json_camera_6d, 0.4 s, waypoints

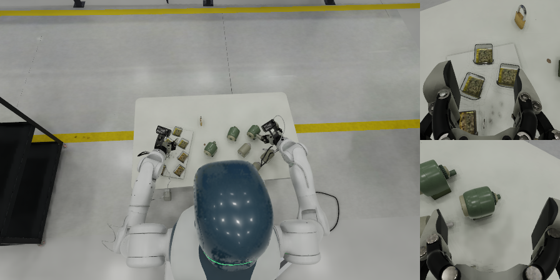R 301 -58 1288, -41 -51 76, 84 -54 9, 109. L -209 -15 1255, 25 -58 78, 94 33 -5, 72. Camera 1298, 2 -41 -91
{"right": {"position": [0.301, -0.058, 1.288], "rotation": [-0.367, -0.672, -0.644, 0.836, -0.541, 0.088], "gripper": 0.109}, "left": {"position": [-0.209, -0.015, 1.255], "rotation": [0.228, -0.745, -0.627, 0.942, 0.332, -0.052], "gripper": 0.072}}

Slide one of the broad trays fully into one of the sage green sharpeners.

{"right": {"position": [0.261, -0.077, 1.347], "rotation": [-0.581, -0.708, -0.402, 0.638, -0.702, 0.316], "gripper": 0.108}, "left": {"position": [-0.167, 0.018, 1.338], "rotation": [0.246, -0.824, -0.510, 0.919, 0.365, -0.146], "gripper": 0.071}}
